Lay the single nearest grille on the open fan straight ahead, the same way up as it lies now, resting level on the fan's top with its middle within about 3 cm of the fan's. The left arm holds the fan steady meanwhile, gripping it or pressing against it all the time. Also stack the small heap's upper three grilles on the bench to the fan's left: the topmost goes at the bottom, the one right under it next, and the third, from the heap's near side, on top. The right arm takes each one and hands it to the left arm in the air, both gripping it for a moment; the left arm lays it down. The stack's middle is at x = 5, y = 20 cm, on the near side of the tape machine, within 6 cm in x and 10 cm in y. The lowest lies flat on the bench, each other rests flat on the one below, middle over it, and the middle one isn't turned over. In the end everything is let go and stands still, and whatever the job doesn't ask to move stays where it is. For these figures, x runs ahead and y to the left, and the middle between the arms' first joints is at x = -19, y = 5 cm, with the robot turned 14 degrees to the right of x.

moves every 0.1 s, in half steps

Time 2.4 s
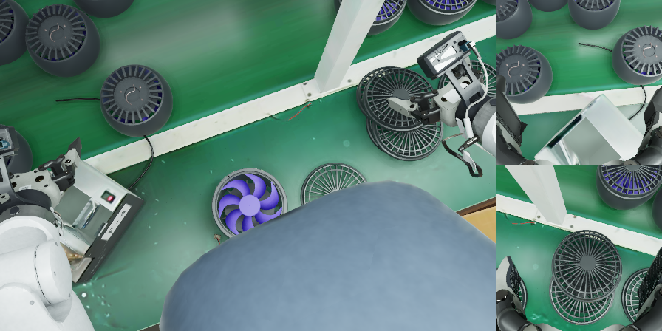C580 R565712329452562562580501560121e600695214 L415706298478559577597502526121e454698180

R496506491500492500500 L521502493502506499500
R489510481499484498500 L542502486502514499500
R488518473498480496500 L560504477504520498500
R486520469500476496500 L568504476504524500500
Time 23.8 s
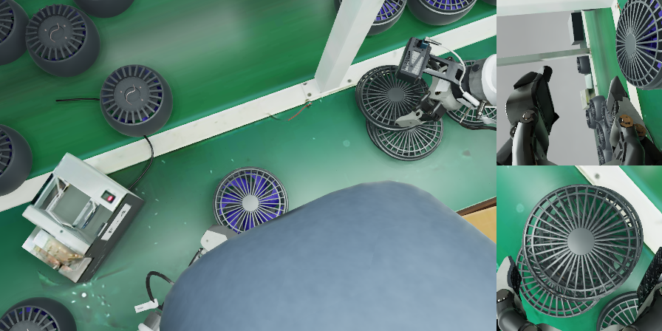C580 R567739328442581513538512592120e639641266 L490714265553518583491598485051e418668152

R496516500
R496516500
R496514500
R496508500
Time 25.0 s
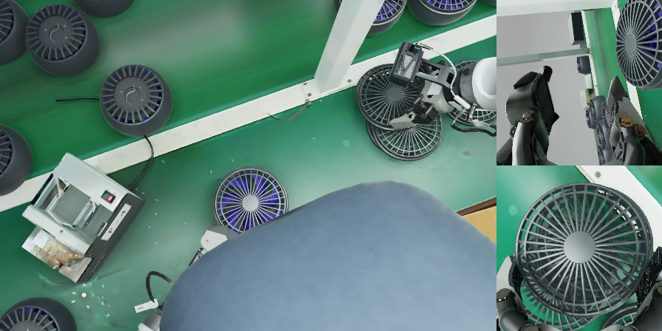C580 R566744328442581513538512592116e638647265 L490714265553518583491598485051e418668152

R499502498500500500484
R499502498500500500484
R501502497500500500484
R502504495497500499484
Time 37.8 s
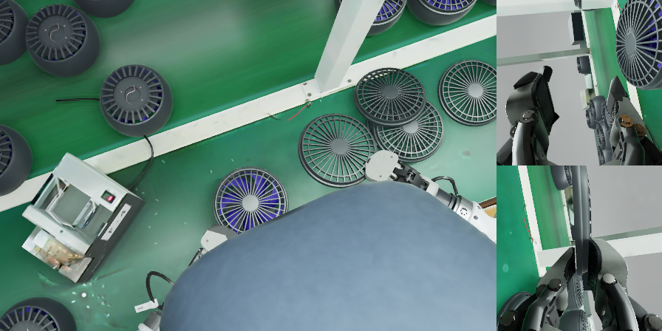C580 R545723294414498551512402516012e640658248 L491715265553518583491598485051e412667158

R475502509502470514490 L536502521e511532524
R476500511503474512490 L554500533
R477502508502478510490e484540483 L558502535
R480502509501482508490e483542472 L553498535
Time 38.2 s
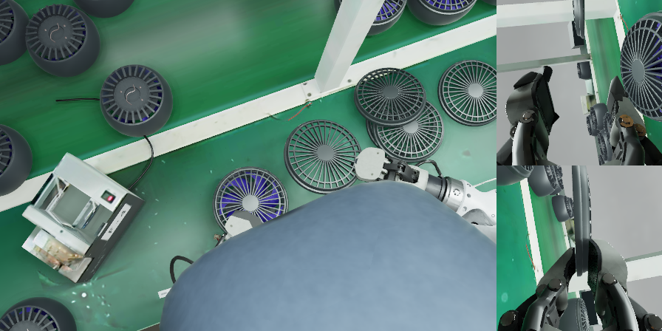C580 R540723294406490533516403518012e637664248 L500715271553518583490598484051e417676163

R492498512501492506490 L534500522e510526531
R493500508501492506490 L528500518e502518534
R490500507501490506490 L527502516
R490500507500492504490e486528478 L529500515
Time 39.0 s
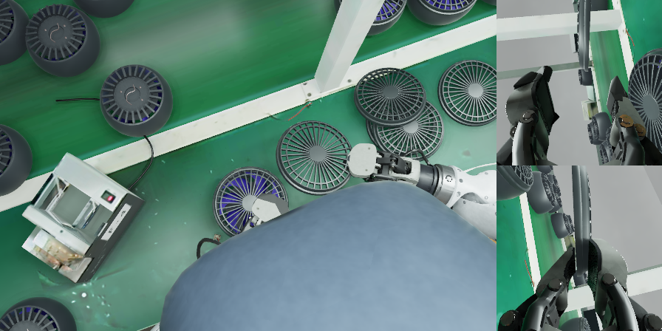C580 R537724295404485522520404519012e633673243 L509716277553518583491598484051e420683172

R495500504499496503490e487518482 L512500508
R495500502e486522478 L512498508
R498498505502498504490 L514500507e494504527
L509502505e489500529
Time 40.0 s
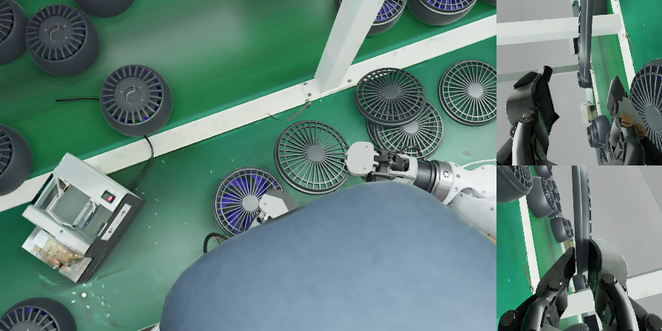C580 R536724295403483519521404520012e631676241 L512715278553519583491598484051e419684177

L518510525503500503493
L523510531503500503489
L521510528502500504493e508514542
L517506519e499506542
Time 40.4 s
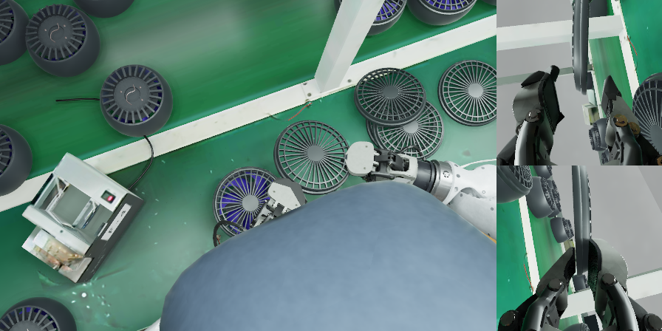C580 R536724295403483519521404520012e631676241 L516718284552519583489598485039e423687183

L513502514501502502494
L512502512500500500494
L511502515
L509502509e495498528
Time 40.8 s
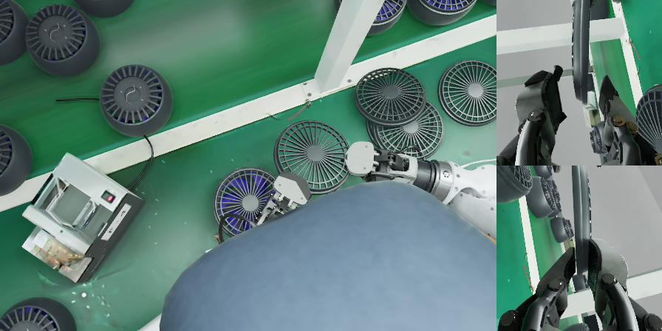C580 R536724295403483519521404520012e631676241 L518719286552519583489598485033e423688187

L506502508500500500494e491496533
L509500511503502501494
L510502513
L509500509
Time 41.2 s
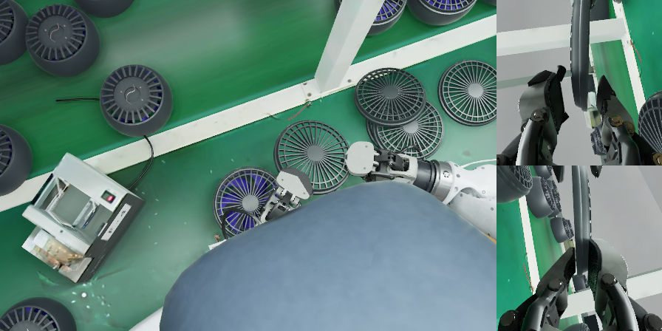C580 R536724295403483519521404520012e631676241 L519719288552518584488598486028e423688191

L504500505500500500492
L503500501500500500492e494496511
L502498499500502500484e494496511
L502498499500502500486
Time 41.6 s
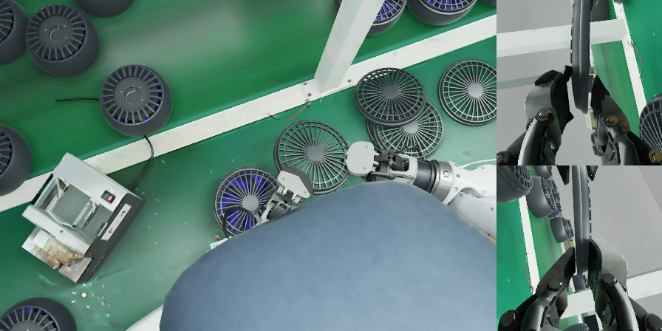C580 R536724295403483519521404520012e631676241 L519719289552518583488598486017e423688193

L500500500500500500489
L502500499500500500491
L502498499500500500495
L500498500500500500495
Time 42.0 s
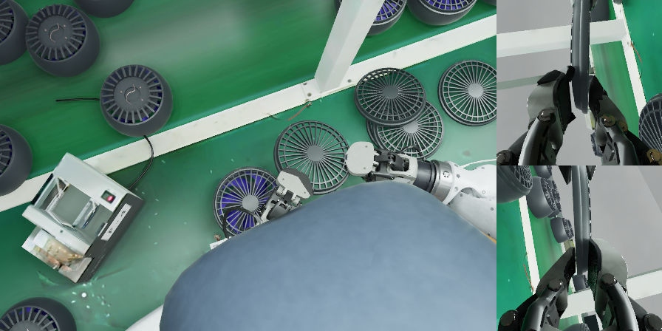C580 R536724295403483519521404520012e631676241 L519719289552518583488598486012e422688193

L500500500500500500495
L502500499
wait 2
R500500500500500500539
R500500500500500500539
R500500500500500500531
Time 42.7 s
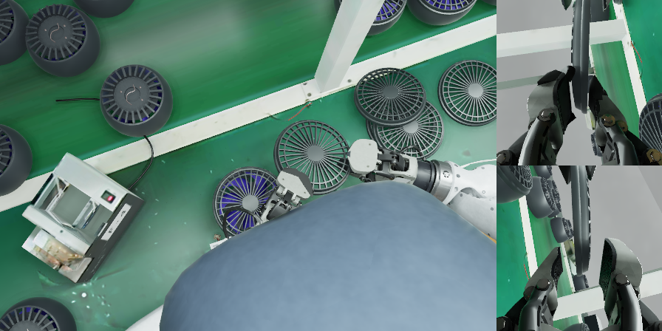C580 R536724295403483519521404520043e631676241 L519719289552518583488598486012e422688193

R500500500500500500511
hold
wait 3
R516502497
R532506494
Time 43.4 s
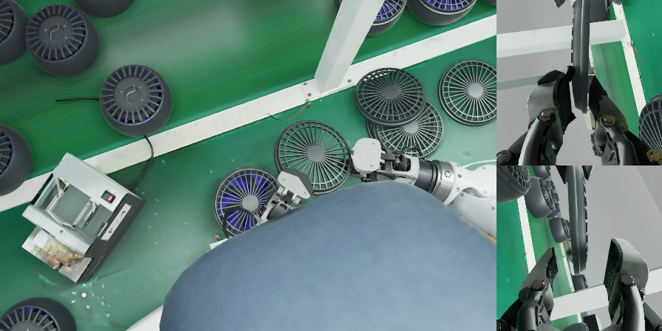C580 R538723295403482519522404520049e631675241 L519719288552518583488598486012e422688193

R541510494496502495500
R538510496491502495500e511486480
R529506500483504492505e515480480 L482500490e477484504
R524504509478508490505 L466502478e463474495
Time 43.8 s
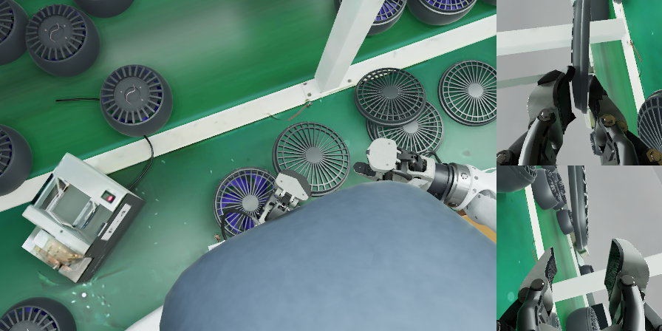C580 R544725295404488523518406527052e634672239 L517719287552518583488598486012e420686192

R516500506478506490508 L448504467498500501490
R512500508478504490506 L441504461
R510500507481504491500 L441504463
R508500507480504489506 L442506460496502502490
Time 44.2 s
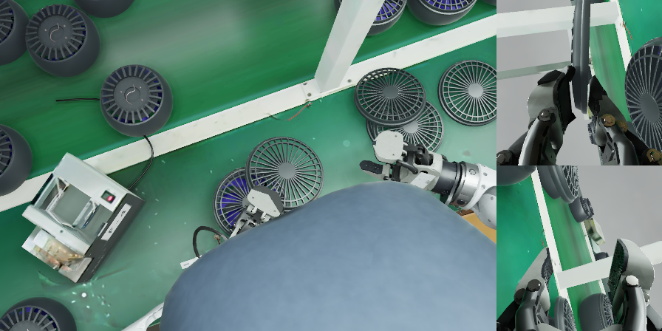C580 R547725298404498529514410541060e638665240 L506719280552519583488598485012e412679187

R508500507477504488505 L441506457
R507498506478504490500 L442506460
R507500506478504490506 L444506459496500500490
R507502506478504490506 L442504458
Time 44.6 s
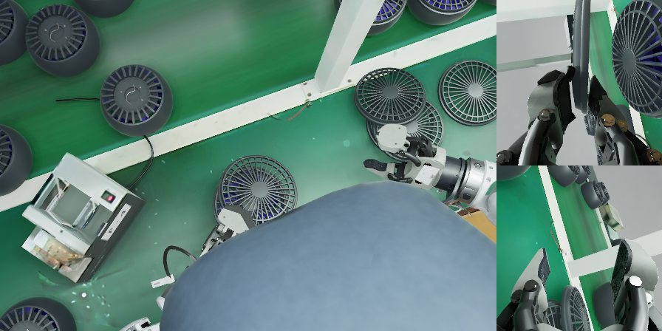C580 R548725300406509533511417555067e641656244 L494720273552520583488598484012e404669180

R505500506480502489500 L442506460
R505500506480502489506 L442508460
R506500508478504490505 L442506458496500502490
R507502506478504490500 L444506459
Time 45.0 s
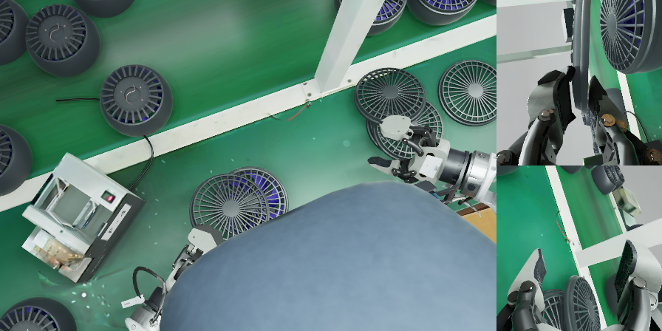C580 R550725303408520535508426566073e643648250 L482721265552521583488598483012e399659175

R506502504478502490506 L442506460
R505502502477502488506e504468505 L439506457496500502490
R505502502477504488500e508486474 L440510459
R508500507478508490506 L442512460
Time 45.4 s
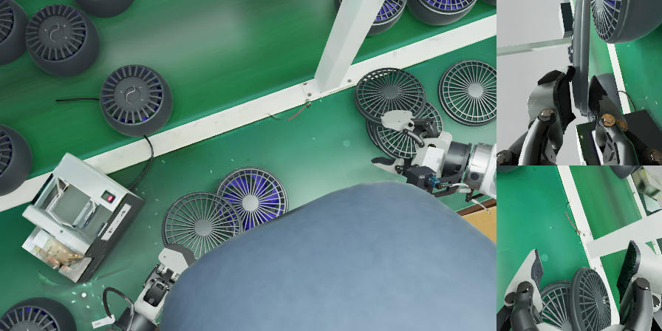C580 R551726305411533533505437577080e644642251 L471721257552522582488598482012e397649171

R509500511475508489505 L443516456496500500490
R507496510481506493500 L452516462
R508494514479508492506e502510462 L457524463
R511500515470508487505e503514463 L455530459
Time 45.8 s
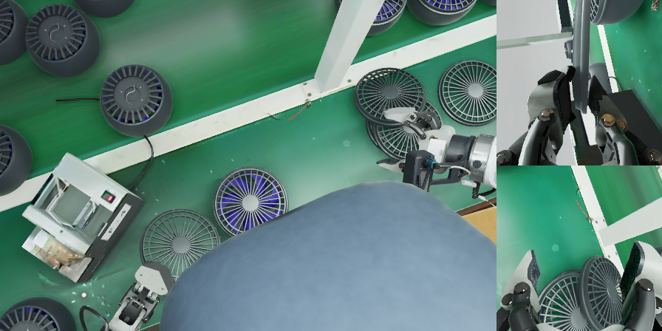C580 R553727306416546529504453588086e645643245 L462724250552522582488597481012e396644169

R510490526473510488509 L457546454
R509490525473510488506 L467552456
R509494520470510487509 L475556459
R507494521470508487506 L476556461
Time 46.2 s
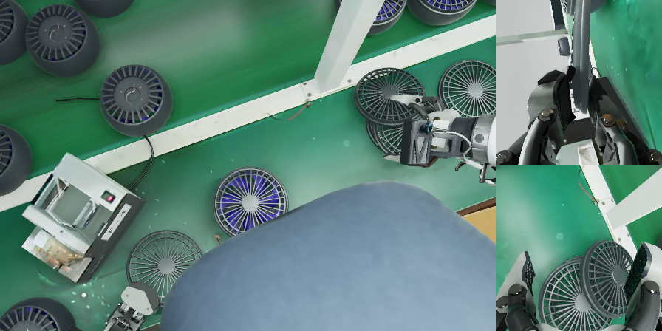C580 R555726310423560523508474596097e645643244 L455734242552523582488597481012e397647168

R507494521472506486508e496504521 L484534474
R508494523472506486506e495502528 L495514489
R510494526473508488508
R510498526475506487506
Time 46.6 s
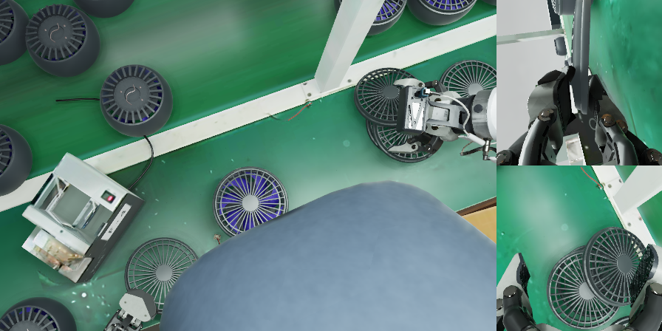C580 R557726314430570513513495599106e644643250 L454737240552524582487597480012e397649168

R513502525474506486508
R514502527474506486506
R516502530474506486509
R516504530475506487506 Le504500489
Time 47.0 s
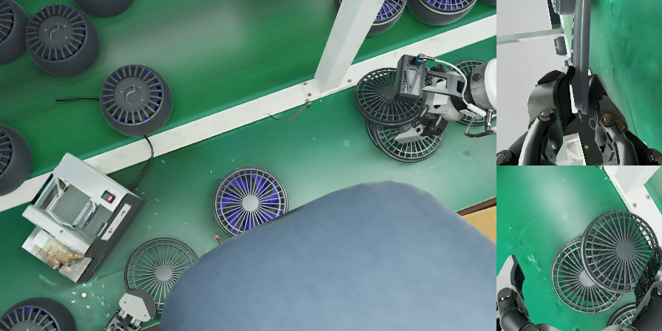C580 R560726318437578501519514597116e641639261 L454737240552524582488597480012e397649168

R521508537477504488505 Le504500489
R524514539479504488500
R526520539490502492500
R523522527
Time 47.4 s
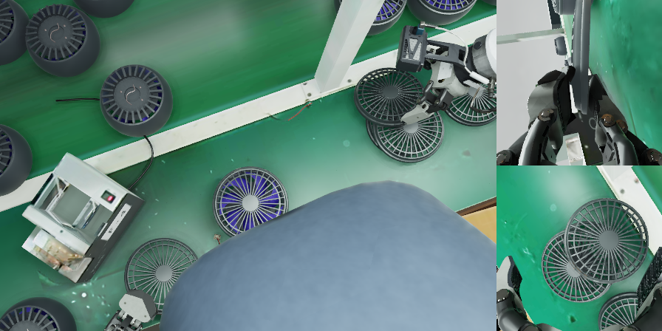C580 R564728326441580494523523595119e637635272 L454737240552524582488597480012e398649167

R522520519
R516516515
R512512512
R510512508
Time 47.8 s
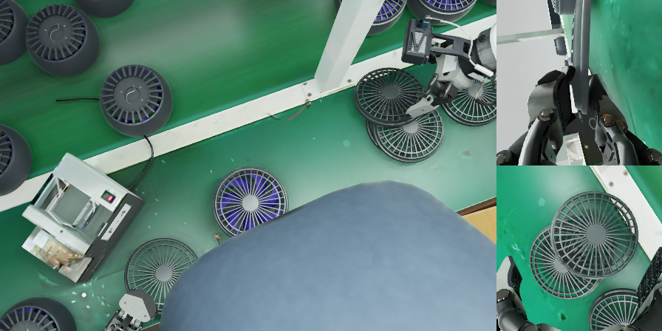C580 R567730329441581494523523595119e635634275 L454737240552524582488597480012e398649167

R510510508
R510510507
R508510507
R507510506
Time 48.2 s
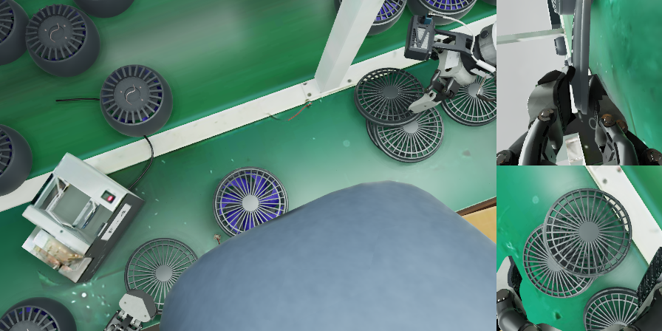C580 R569732331441581494523523595119e634634277 L454737240552524582488597480012e398649167

R506508504
R504506500
R501504497
R501502497
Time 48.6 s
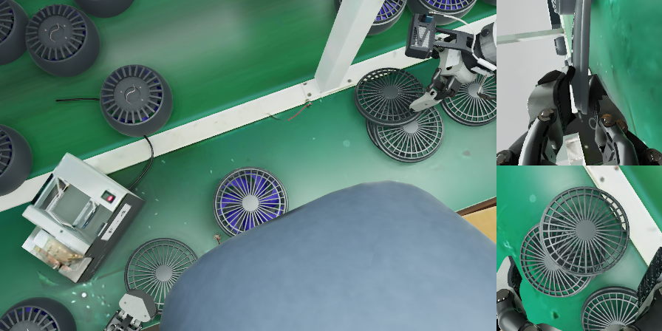C580 R569732332441581494523523595119e633634278 L454737240552524582488597480012e398649167

R501502497
R501502497
R501504497e494494507
R501504497e494494507
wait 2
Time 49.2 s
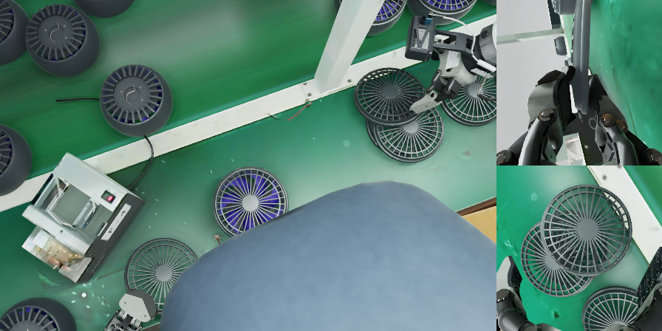C580 R569733331441581493522524594119e633633278 L454737240552524582488597480012e398649167

hold
hold
L500514500
L503528501
L503530501
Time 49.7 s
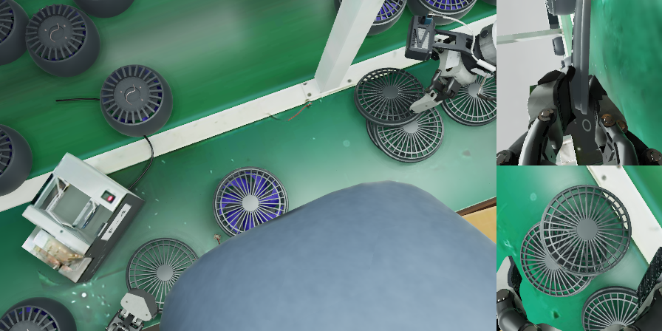C580 R569733331442581494523524595119e633633279 L454741240552524582487597480012e399652168

L503526501
R497518499498500501500 L500520500
R495536498 L502516499
R499550492496500500500 L501518497492500506515
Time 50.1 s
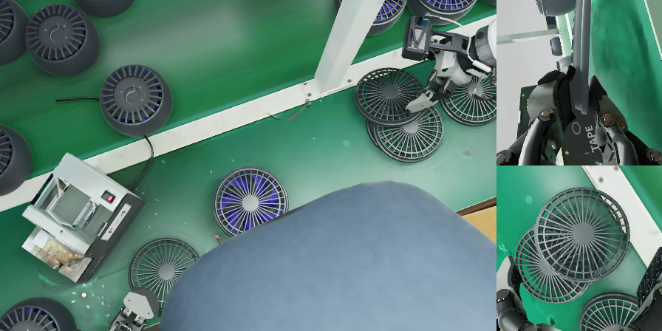C580 R568736332440580494523524594119e630633282 L454745240552525582486597478013e400655168

R498552490495500502500 L501520497484500509515
R498548490 L499516498483500510511
R498542490e467498535 L497516499483500512500
R496532491e466492533 L497516499483500512500
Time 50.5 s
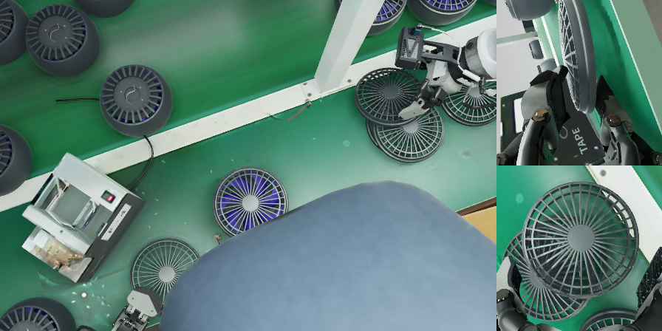C580 R567745331439579493523526594119e625634287 L454750239549540577479592466025e399652168

R498526495 L499516498481500511500
R495522498 L494506492489500505500
R493524494 L489496485e501488488
R495516494e478496519 L486498480
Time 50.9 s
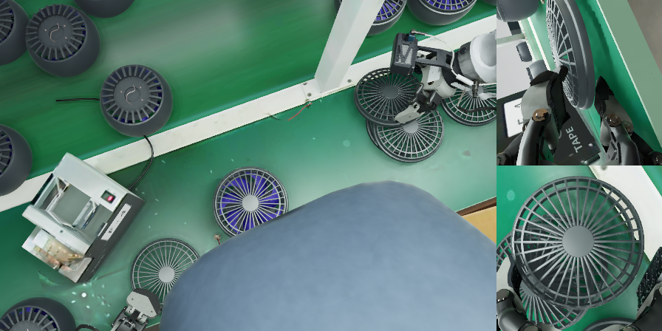C580 R567749330440579493523526594119e621634291 L453751237547547575476589460025e398650167

R497504497e480488518 L489500481
L491498484
L494498492
L494500492
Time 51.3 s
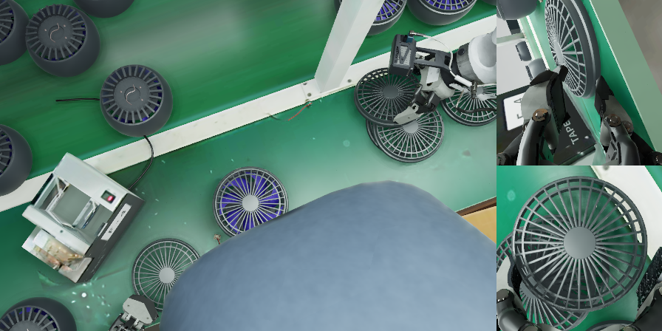C580 R566749330440580492522526594119e619633293 L451751235547547575476588460025e398648166

L493498490
Re483490512 L490498487
Re481488515 L492500486
L496500491
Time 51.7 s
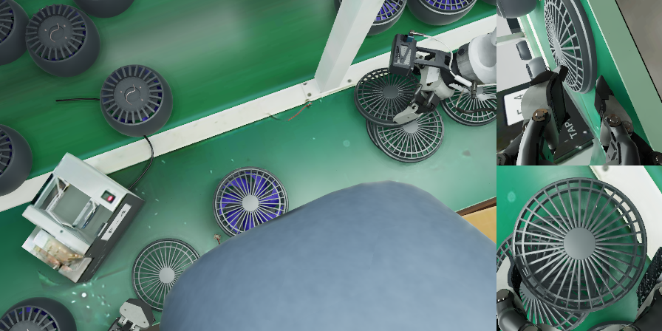C580 R566749330440579492522526594119e617631295 L450751233547547575476588460025e398648166

L498500495
hold
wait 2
R496502500
R488502499
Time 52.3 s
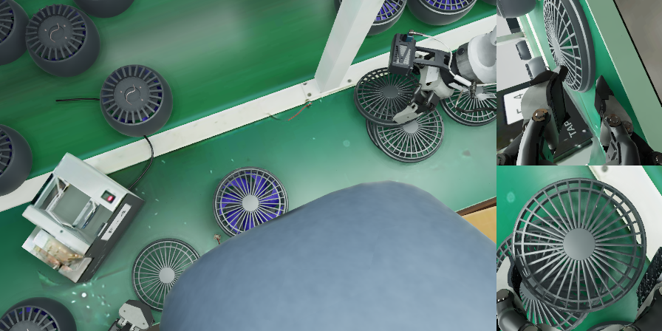C580 R566749331440579493523526594119e616631295 L450751233547547575476588460025e398647166

R490500498
R496500495
R498500496500500500492
R499502498500500500492
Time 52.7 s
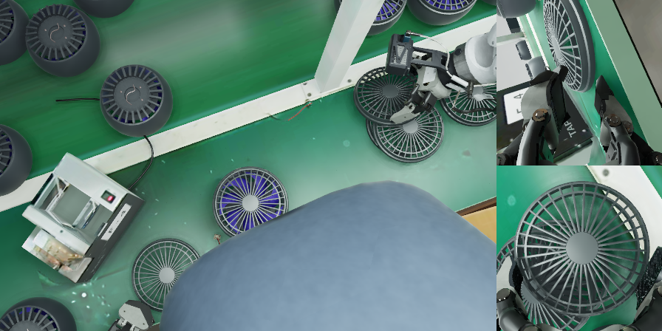C580 R565749330440579493523526594116e616631295 L450751233547547575476588460025e398647166

R499500498498500501484
R501500497498500501484
R501502497500500500484
R499502498500500500484
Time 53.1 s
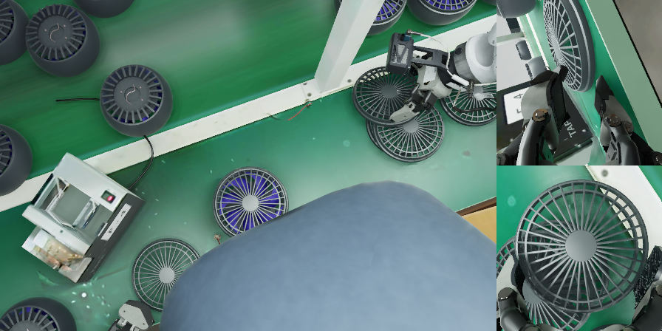C580 R565749331439579493523526594114e616631295 L450751233547547575476588460025e398647166

R500502496500500500492
R500502496500500500492
R500502496500498500492
R500502496
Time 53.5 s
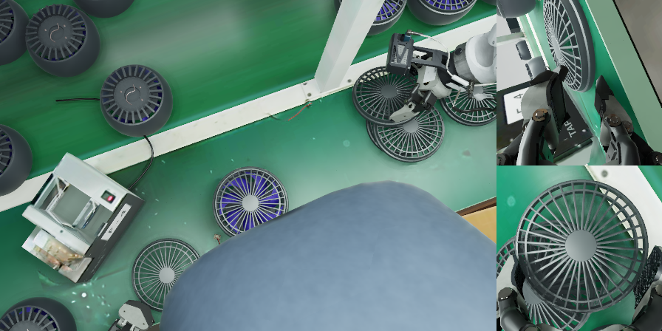C580 R565749331439579493523525594113e616631295 L450751233547547575476588460025e398647166

R502494495
R504488494
R505476491
R508466490498500501484e518472485
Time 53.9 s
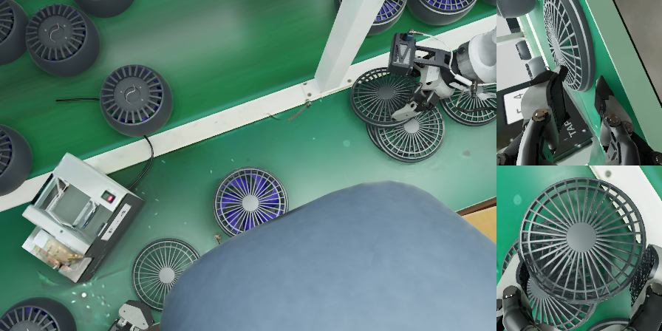C580 R566746330440579492522526594103e618629293 L450751233547547575476588460025e398647166

R508458490498502501485e522468481
R509456491500502500490
R504462494
R502472495
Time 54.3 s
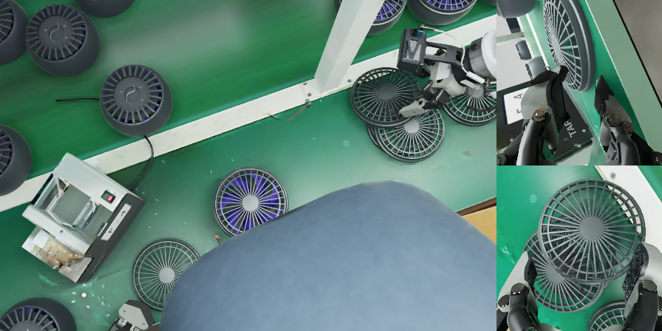C580 R567739328440579493523526594091e622624290 L450751233547547575476588460025e398647166

R502486495
R501496497
hold
hold
R500500496
R500500496
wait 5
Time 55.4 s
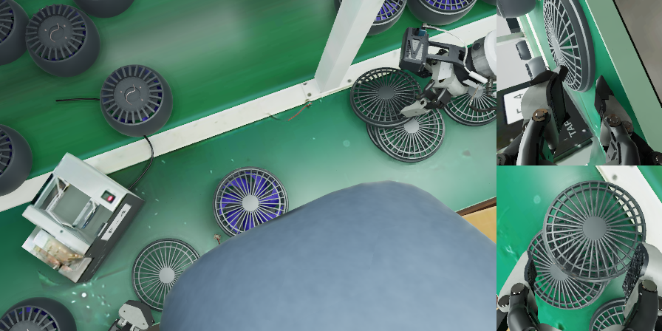C580 R567737328439579493523526594091e624623288 L450751233547547575476588460025e398647166

hold
R498500496506502499500
R497498493514504498500
R492494486523506498492
R486488484530510498492
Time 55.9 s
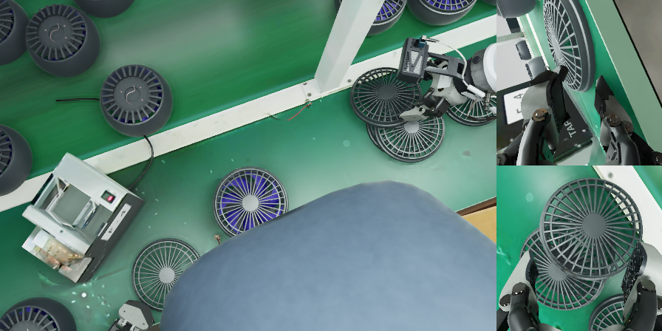C580 R568738326442582505526512596086e629623282 L450751233547547575476588460025e398647166

R483486481532512499488
R478482481534510498492
R481484482533510496489
R482486480531508497493
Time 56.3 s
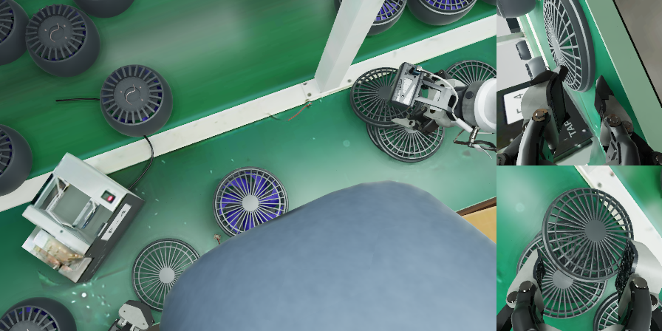C580 R565736324447579530535488593073e634621275 L450751233547547575476588460025e398647166

R486490478530508493491
R485494476528510489494
R480496476526510488490
R477500473521512488493
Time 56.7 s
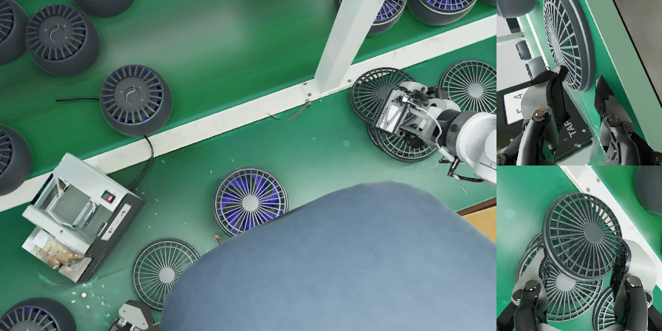C580 R563734322455575549539467586064e635622274 L450751233547547575476588460025e398647166

R474500477520512486489
R470500478519514485492
R469502481517516484488e535674372
R470502483515522484492e504676378
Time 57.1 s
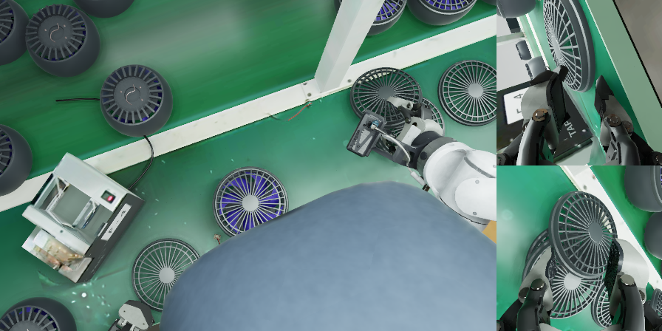C580 R560735318471572563537448577050e641645260 L450751233547547575476588460025e398647166

R462500489515522484489
R454500490514520483492
R455504492512518479488
R456510491510518478492
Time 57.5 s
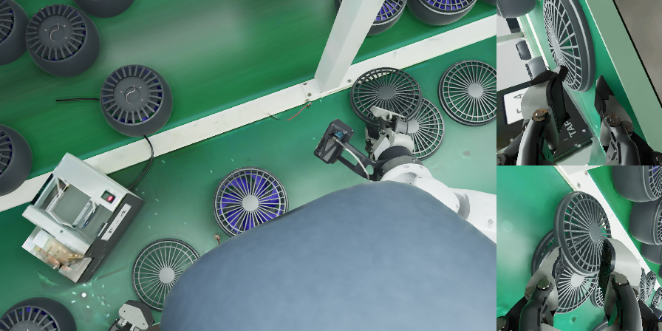C580 R554735316496566575536431563035e630676247 L450751233547547575476588460025e398647166

R463514495510516478489
R465518496507516477493
R473524499506514473500e402580459
R474526501505512472500e402570452
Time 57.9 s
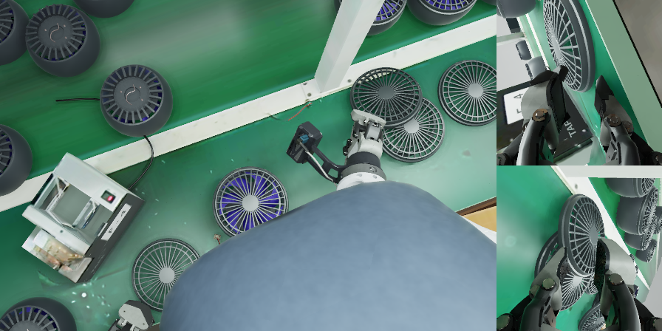C580 R549738317516559579526420555026e613692242 L450751233547547575476588460025e398647166

R487538499501514473500
R491536504498510477500
R494528507497508479500e435528463
R498524505500506485500e445520466
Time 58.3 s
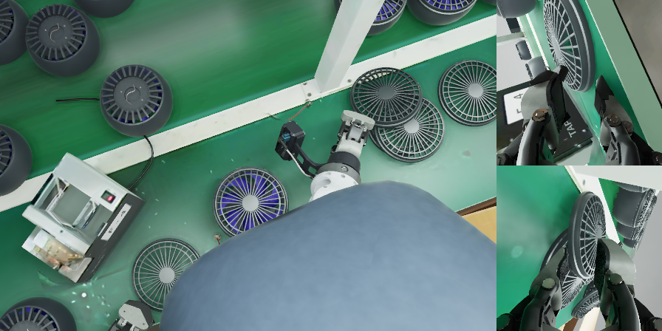C580 R547743318531555578516416553026e599700236 L450751233547547575476588460025e398647166

R498524501499506487500
R502520499497504488500
R499514503500504489500e464508474
R500512504500502491500e460508465
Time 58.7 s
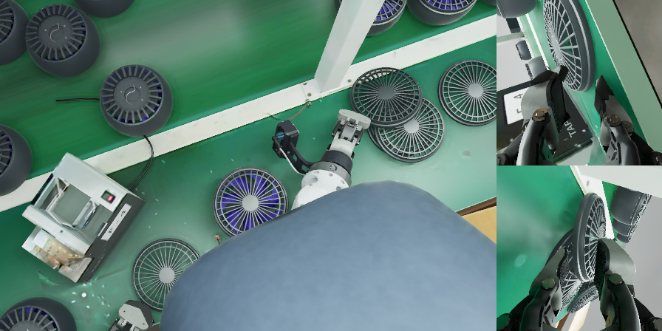C580 R547746319537551577510415552026e592702233 L450751233547547575476588460025e398647166

R501520497497504493500
R504516498497504493500
R502510499e479502483
Re485500482
